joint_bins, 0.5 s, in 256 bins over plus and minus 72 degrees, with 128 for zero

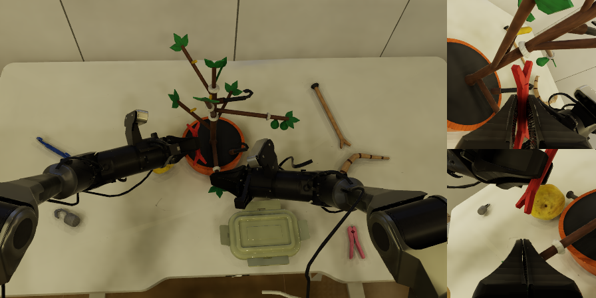R joints 17 123 -60 -74 -59 56, 370 -5 89, 21 93 -31, 84 -33 -42, 0. L joints -14 116 -61 65 -53 -94, 429 46 133, 45 -85 -27, -37 -45 81, 10. Camera -2 0 855, 50 -2 -86, 1 -100 3

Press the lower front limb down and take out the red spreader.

127 120 119 116 132 147 0 118 108 153 104 153 150 0
